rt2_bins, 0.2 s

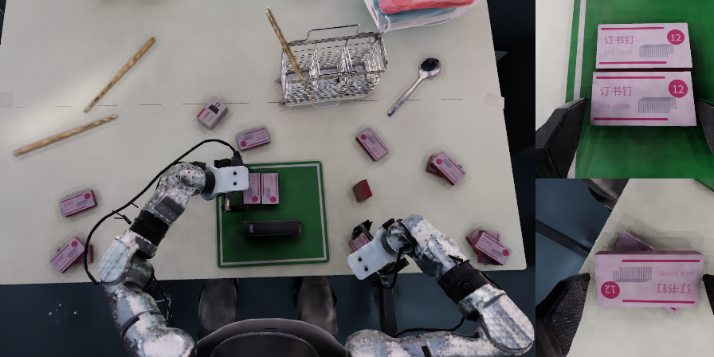R 169 -211 31, -14 21 -97, 84 54 0, 79. L 305 41 20, 2 -72 -69, -100 -2 -2, 78. Camera 149 7 863, 21 -1 -98, -1 -100 1

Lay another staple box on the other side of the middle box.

0 128 128 128 128 128 128 16 128 127 128 128 128 128 9
